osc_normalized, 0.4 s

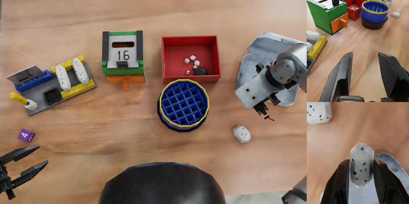R 281 -240 61, -11 13 -99, 87 49 -3, 25. L 147 247 151, 48 -81 -34, -85 -53 7, 32. Camera 113 16 689, 25 -1 -97, -4 -100 0

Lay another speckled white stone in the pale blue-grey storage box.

[0.092, -0.090, -0.012, 0.030, -0.033, -0.462, 1.00, 0.000, 0.000, 0.000, 0.000, 0.000, 0.000, 0.24]
